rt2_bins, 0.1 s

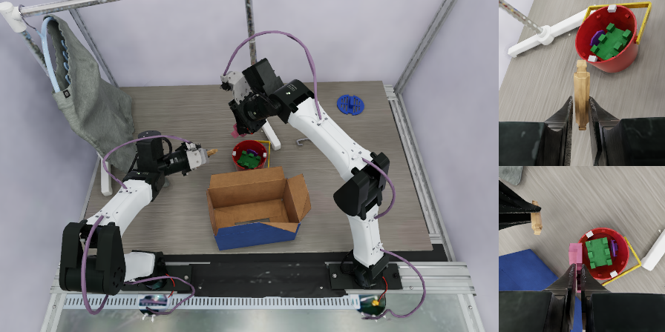R 366 50 244, 34 59 -73, 79 -60 -12, 5. L 333 161 159, 50 -81 -32, -81 -31 -49, 14. Camera -175 17 950, 51 1 -86, -1 -100 -2

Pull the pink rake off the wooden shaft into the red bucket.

0 127 127 120 120 128 133 255 127 129 128 129 129 129 255
